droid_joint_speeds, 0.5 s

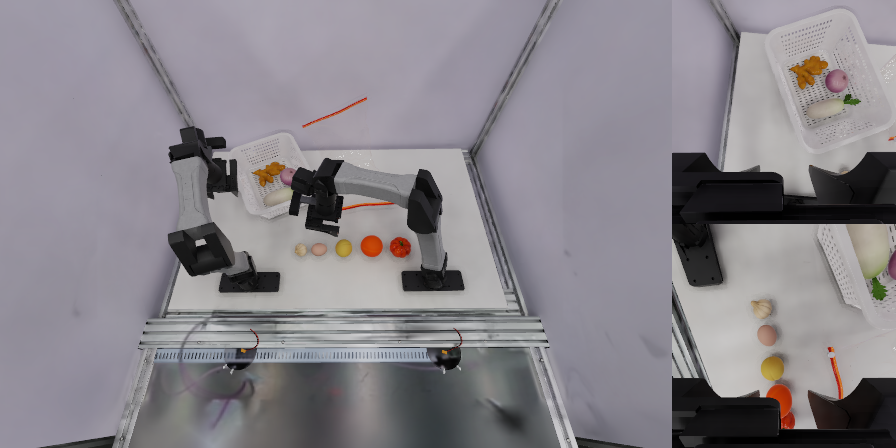R joints 67 110 101 -75 0 -16, 145 7 145, 4 9 -99, 99 -13 3, 74. L joints 17 70 75 -71 5 11, 217 365 211, 41 3 -91, 9 -100 0, 74. Camera -339 -6 955, 51 2 -86, 0 -100 -2

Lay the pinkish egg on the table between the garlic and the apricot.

[0.00, 0.00, 0.00, 0.00, 0.00, 0.00, 0.00, 0.00, 0.00, 0.00, 0.00, 0.00, 0.00, 0.00]
